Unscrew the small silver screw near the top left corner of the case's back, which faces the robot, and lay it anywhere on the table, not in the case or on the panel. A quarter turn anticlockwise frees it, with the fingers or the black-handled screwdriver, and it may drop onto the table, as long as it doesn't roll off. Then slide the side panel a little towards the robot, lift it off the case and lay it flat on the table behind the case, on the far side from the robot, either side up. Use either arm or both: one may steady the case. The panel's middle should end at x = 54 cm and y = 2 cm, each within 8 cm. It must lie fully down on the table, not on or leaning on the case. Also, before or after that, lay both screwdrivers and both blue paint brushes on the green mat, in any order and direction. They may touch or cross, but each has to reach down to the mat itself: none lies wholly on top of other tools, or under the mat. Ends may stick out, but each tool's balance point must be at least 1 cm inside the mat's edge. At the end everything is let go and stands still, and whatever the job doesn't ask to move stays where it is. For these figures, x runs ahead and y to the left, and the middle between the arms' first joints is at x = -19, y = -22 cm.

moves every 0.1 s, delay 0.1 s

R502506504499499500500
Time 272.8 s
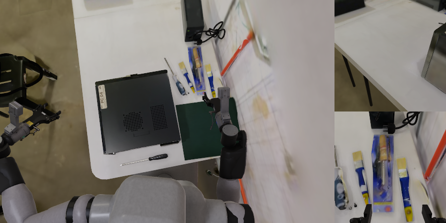C577 R550752332491558581600502509071e559744205 L362752314543558569585498448071e375708198

R503511509497499499500
R508524520494497498484
R510533529492496498484
R514537533492496497479
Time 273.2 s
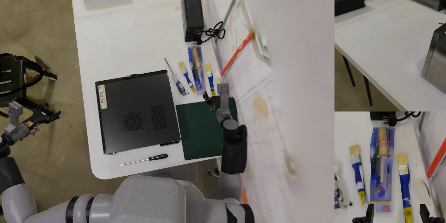C577 R552760337489564576599502512061e562744211 L362752314543558569585498448071e375708198

R512536534492495498487
R510526525494497498489
R507514517496499498495
R502505508
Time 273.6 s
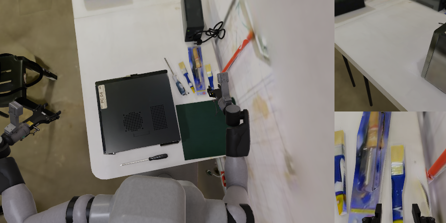C577 R556774348488572569599500517042e568741223 L362752314543558569585498448071e375708198

R501500503e506497503
hold
hold
R500498502
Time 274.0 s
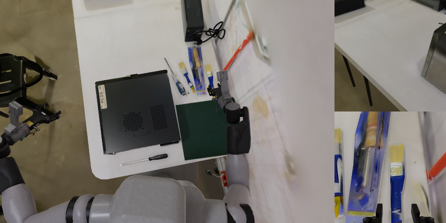C577 R556775349488573568598500517040e570740225 L362752314543558569585498448071e375708198

R500498502
hold
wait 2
R500503502
R500505503
